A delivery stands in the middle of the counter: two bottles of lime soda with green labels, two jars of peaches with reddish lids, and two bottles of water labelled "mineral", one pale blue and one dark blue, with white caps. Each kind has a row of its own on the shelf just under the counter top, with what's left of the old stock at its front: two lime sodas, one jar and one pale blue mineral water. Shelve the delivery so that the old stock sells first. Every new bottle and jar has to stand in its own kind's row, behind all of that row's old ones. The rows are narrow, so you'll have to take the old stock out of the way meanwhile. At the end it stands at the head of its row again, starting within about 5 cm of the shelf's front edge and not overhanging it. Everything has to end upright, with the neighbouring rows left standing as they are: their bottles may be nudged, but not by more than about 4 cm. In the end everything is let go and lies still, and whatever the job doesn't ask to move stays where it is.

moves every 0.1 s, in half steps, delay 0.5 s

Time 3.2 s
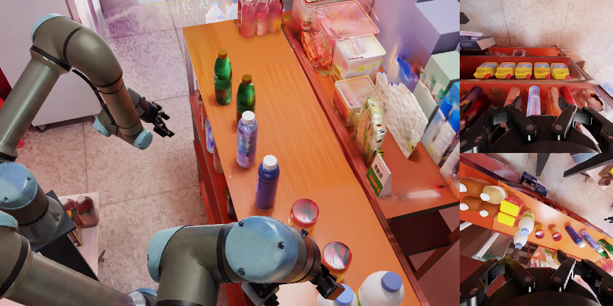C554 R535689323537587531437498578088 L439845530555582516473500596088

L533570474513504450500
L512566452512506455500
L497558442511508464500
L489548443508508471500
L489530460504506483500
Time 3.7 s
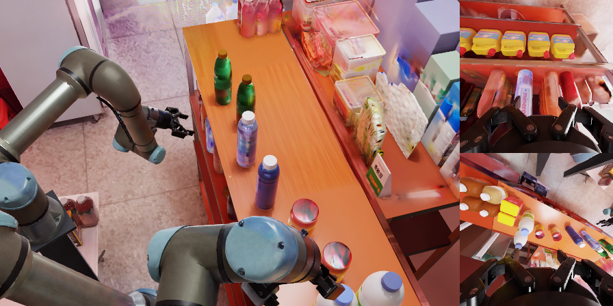C554 R535689323537587531437498578088 L458858542580554526469500595088

L494514481503502492500
L498504496
hold
hold
hold
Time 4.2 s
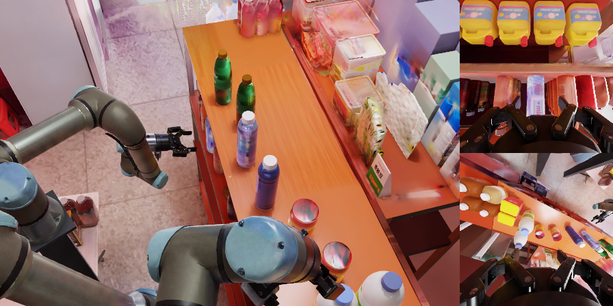C554 R535689323537587531437498578088 L461871532594525525474500597088

L524486505
L546470511
L568454519
L571450521
L574450521
L574450521
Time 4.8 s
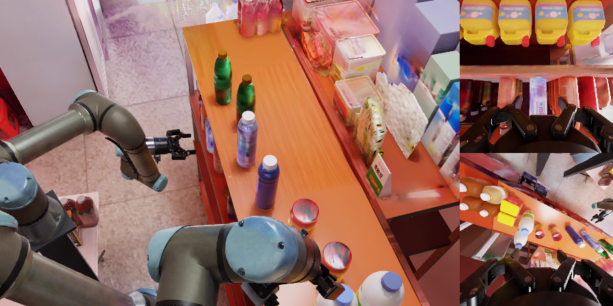C554 R535689323537587531437498578088 L460872530594523525474500597088

L565454519
L556458518
L534474512
L515486506
L503496502
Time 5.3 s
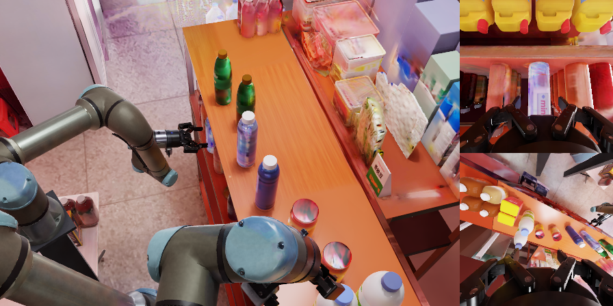C554 R535689323537587531437498578088 L475863534594523525474500597088

L502496501
L502496501
hold
L500496503
hold
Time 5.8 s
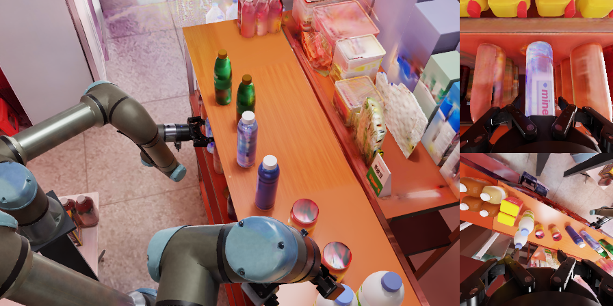C554 R535689323537587531437498578088 L483857536594523525474500597088

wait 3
L500500500500500500460
L500500500500500500460
L500498500500500500460
L500498500500500500460
L494466498500500500460
L490432497500500500460
L460406491500500500460
L434410485
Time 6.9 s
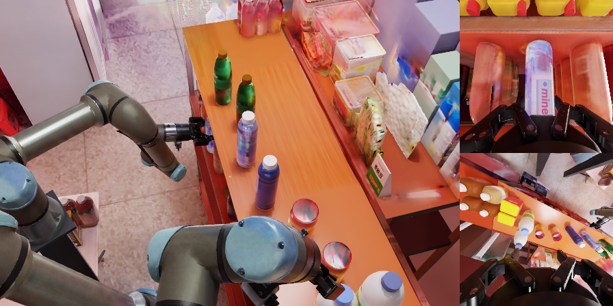C554 R535689323537587531437498578088 L483857536594523525474500597066

L412414479
L410412478501498498490
L418402484
L428394491500496500490
L450382504500494500490
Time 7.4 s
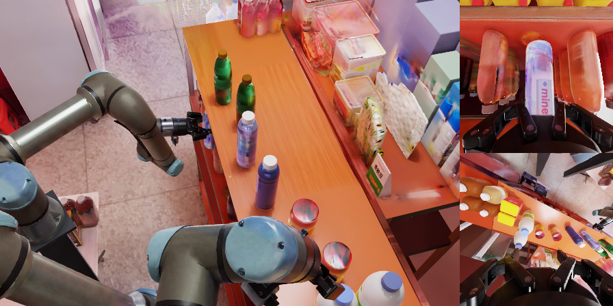C554 R535689323537587531437498578088 L479845535594523525474500597059

L466378510500492500490
L482374519501492498490
L488374521500492500490
L491372523500492500490
L492372521500492500490
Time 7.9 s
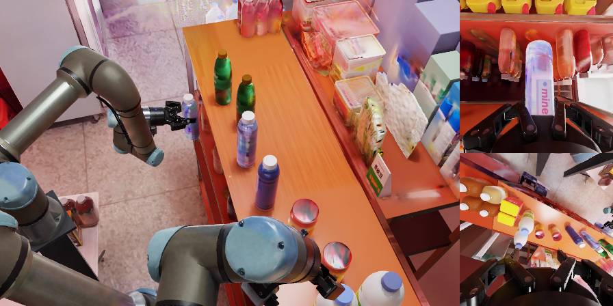C554 R535689323537587531437498578088 L461824532594523527473501596059

L491372520501492498490
L491374520500492500490
L494374523500490500490
L498374523502490501490
L509392521503490500490
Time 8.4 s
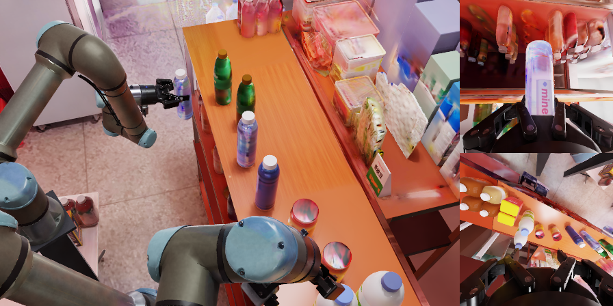C554 R535689323537587531437498578088 L457795536592523532467501594059

L520410517500490500490
L517452510500494500490
L509478501
hold
hold
